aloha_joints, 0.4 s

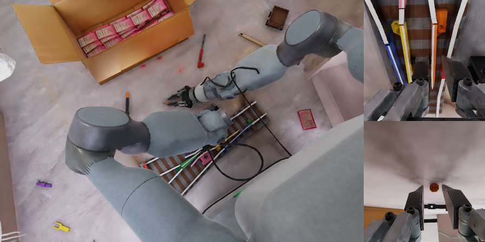R joints -10 77 -102 51 -99 -20 -1, 482 47 12, 42 65 -64, -84 54 0, 24. L joints -5 -74 103 -95 107 -33 15, 252 -30 69, 1 -24 -97, 100 5 0, 16. Camera 151 199 1089, 21 -14 -97, -55 -84 0
[-0.092, -1.295, 1.804, -1.662, 1.867, -0.571, 0.265, 0.16, -0.171, 1.339, -1.788, 0.893, -1.720, -0.354, -0.018, 0.23]

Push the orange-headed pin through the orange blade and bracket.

[-0.092, -1.295, 1.804, -1.662, 1.867, -0.571, 0.265, 0.16, -0.173, 1.342, -1.788, 0.892, -1.719, -0.353, -0.019, 0.00]
